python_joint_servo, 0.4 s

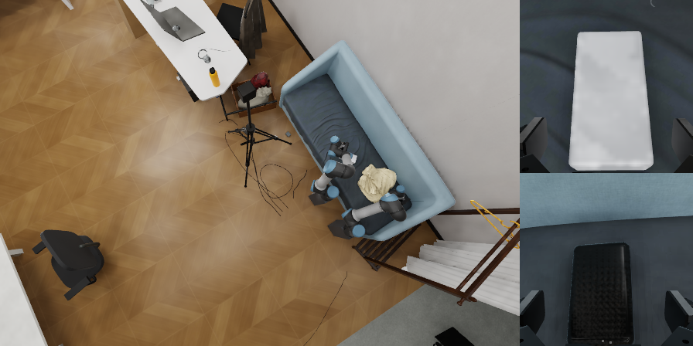R joints -185 -51 111 -157 -126 83, 583 -269 497, 5 -60 -80, -100 -2 -5, 83. L joints -142 -74 126 -141 -129 91, 374 479 599, 39 -50 -78, -79 -61 0, 85. Camera -713 368 3077, 9 15 -98, 86 -52 0
right.servo_j([-3.224, -0.895, 1.943, -2.741, -2.203, 1.443])
right.gripper.move(0.083)
left.servo_j([-2.471, -1.294, 2.191, -2.461, -2.255, 1.586])
left.gripper.move(0.085)

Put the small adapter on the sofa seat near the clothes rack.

right.servo_j([-3.131, -1.106, 1.962, -2.490, -2.212, 1.559])
right.gripper.move(0.085)
